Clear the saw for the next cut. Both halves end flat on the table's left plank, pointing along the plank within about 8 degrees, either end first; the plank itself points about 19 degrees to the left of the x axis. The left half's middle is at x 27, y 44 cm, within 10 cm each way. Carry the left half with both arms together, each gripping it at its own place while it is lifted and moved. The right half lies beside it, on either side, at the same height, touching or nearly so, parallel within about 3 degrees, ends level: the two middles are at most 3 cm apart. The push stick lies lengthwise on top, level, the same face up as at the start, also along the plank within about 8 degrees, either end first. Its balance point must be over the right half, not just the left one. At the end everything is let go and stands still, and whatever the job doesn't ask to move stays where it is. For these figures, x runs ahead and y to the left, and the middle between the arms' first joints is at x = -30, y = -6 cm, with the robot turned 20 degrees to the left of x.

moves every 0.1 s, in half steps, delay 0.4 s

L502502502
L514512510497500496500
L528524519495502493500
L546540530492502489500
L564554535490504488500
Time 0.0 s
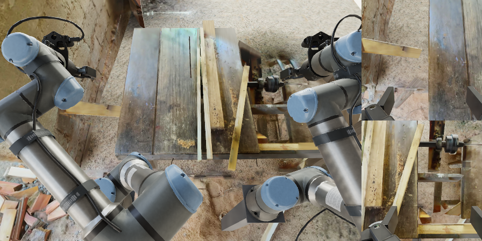C560 R604661388501589546600498501087 L406656387499587549600500503087

L585568539487504486500
L603580540485504485500
L623590536481504485500
L642600528479504486500
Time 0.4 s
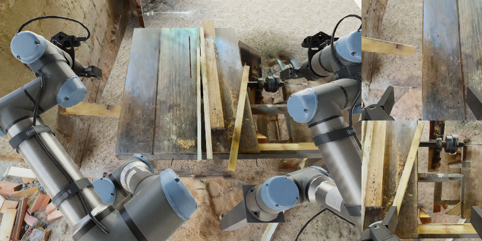C560 R604661388501589546600498501087 L411661391503589546600495503087

L659608515475506488500
L673616498476504492500
L683620478475504497500
L687624457476504501500
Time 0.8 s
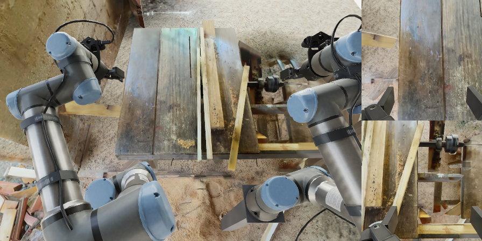C560 R604661388501589546600498501087 L434678398514593535599485501087

L685626435476504502500
L679626411477504506500
L667624393479504510500
L652618378484504511500
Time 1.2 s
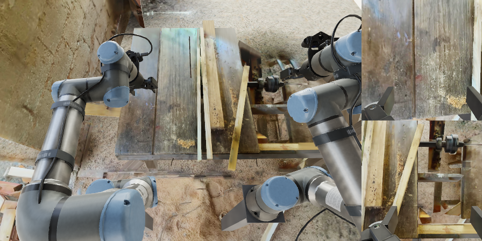C560 R604661388501589546600498501087 L467700395518596520598482501087

L634614367486504513500
L613604363490504512500
L591594367492504514500
L570582377494502513500
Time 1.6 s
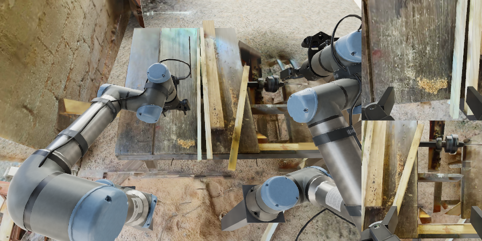C560 R604661388501589546600498501087 L498722377513599506599487500087

L555570390496502511500
L538558407498502509500
L526542430499502506500
L512526457
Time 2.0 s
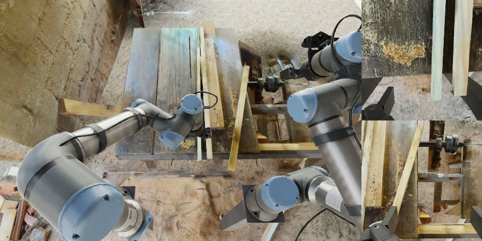C560 R604661388501589546600498501087 L516740353505600501600495499087

L506510480
L501504496
hold
hold
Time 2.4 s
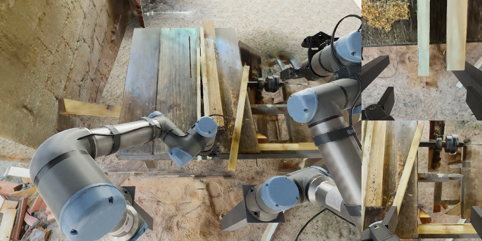C560 R604661388501589546600498501087 L521748339500600500600500498087

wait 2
R496502509
R484508532
R463516564
R443528598498502500500
R422542625
R401562645496502503500
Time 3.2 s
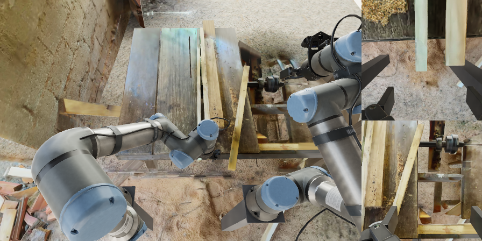C560 R603662389501589546600498501087 L521749338500600500600500498087

R383582654
R367604657
R354624652498502500500
R345644641
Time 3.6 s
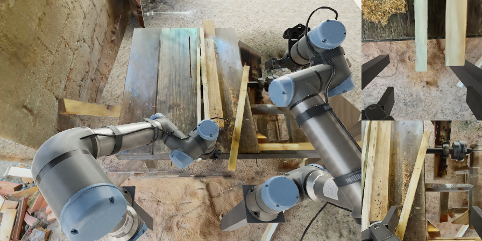C560 R592668407501589545600498500087 L521748338500600500600500498087

R344658625
R347670606498502500500
R355670584
R367668564
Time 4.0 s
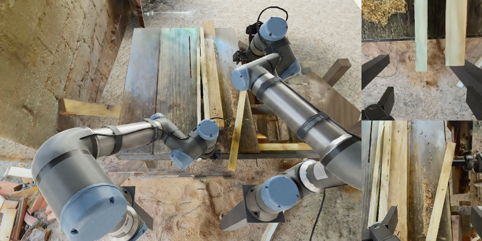C560 R568687435501590544600499499087 L521748338500600500600500498087

R388654543
R410632529
R434600518
R459562510
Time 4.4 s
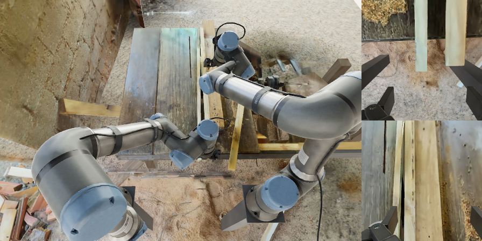C560 R540718453501591543600500498087 L521748338500600500600500498087

R480528504
R494506501
hold
hold
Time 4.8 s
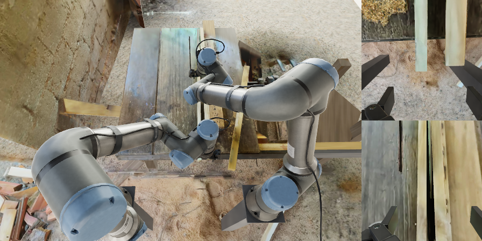C560 R525740459501591542600500498087 L521748338500600500600500498087

hold
R497504505500502500460 L496504511500500500460
R495508507500502500460 L494510522500500500460
R493510507500502500460 L491514530500500500460
R495510507500500500460 L493514528500500500464
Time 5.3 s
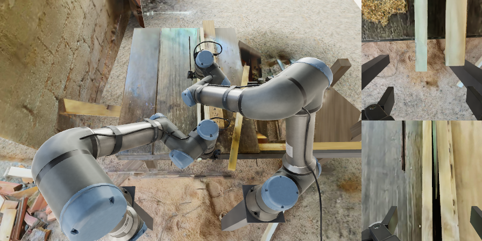C560 R523742459501591542600500498087 L521748338500600500600500498087

R493510507500500500470 L493514528500500500480
R494510509500500500481 L493514528500500500488
R494510509500502500489 L491514530
R497506507 L494510520
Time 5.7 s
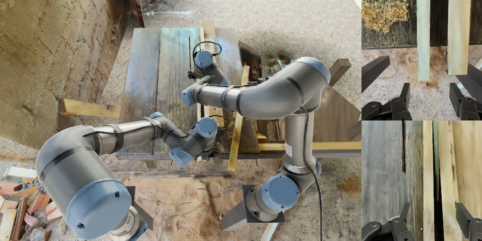C560 R522743460501590543600500497047 L520750343500600500600500498044

R497506505 L497514515
R497506505 L500520510
R495510507 L498526513
R495508507 L498524511
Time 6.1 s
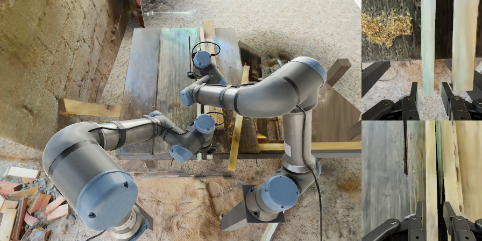C560 R522745461502590543600500497028 L519753347500600500600500498032

R497506505 L498518509
R496504503 L497514507
R498506502 L494514503
R497506505 L488510502
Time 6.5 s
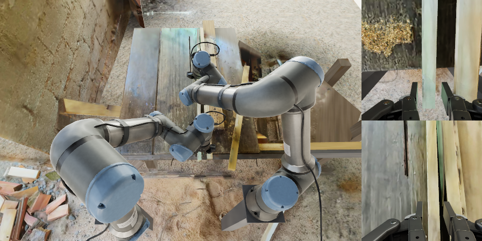C560 R521746463502590543600500496028 L519756350501600500600499497032

R497506505 L486506499
R497504505 L484500499
R498504502 L486498499
R498504502 L486498501
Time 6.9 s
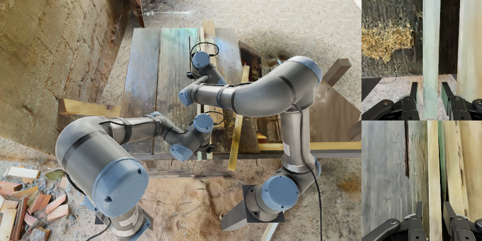C560 R520747463502590543600500496028 L519758351500600500600499497032

R498504502 L488500500500502500500
R499504504 L490500500
R498502502500502500500 L490500500
R498504502 L492500500
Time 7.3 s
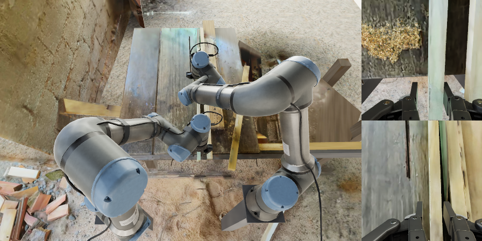C560 R520748464502590543600500496028 L516759351500600500600500497032

L492500500
R498504502 L494498499
L492498500
L494498499
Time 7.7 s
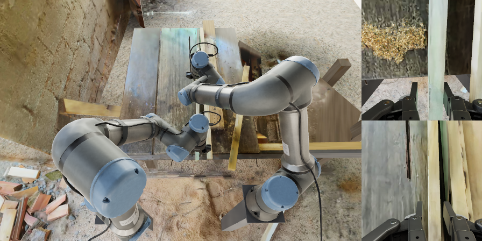C560 R520748464502590543600500496028 L514759351500600500600500497032

R498502500 L491500498500502502500
L494500499
R498502502 L491500498
L493500497
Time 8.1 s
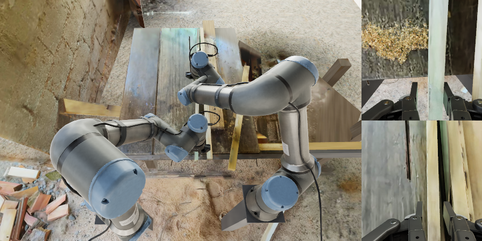C560 R519749465502590543600500496028 L513759351500600500600500497032

R498502502 L492500500
L494500499
R498502502 L494500499
L496498499
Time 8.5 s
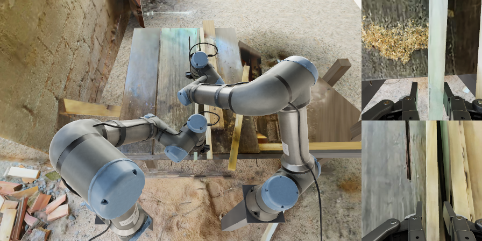C560 R519749465502590543600500496028 L512759351500600500600500496032

L496498501
hold
hold
hold
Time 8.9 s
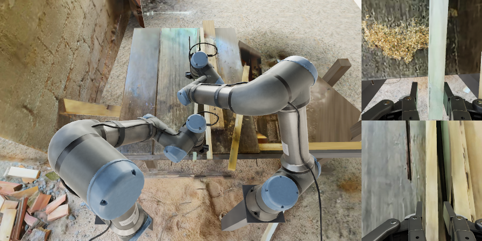C560 R519749465502590543600500496028 L511759351500600500600500496032

hold
R500508502 L504500497
R501514504 L508500499500502500500
R501516504 L510500498
R499514504500502500500 L510502500
R498512502 L506502499
R501512504 L504502499
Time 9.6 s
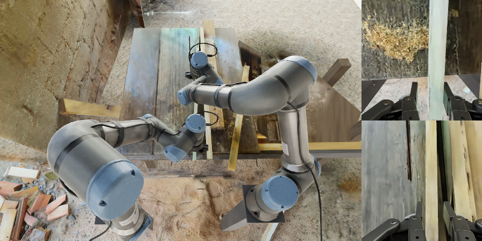C560 R519750465502590543600500496028 L512759351500600500600500496032

R500510502
R500510502
R500508502
R500508502
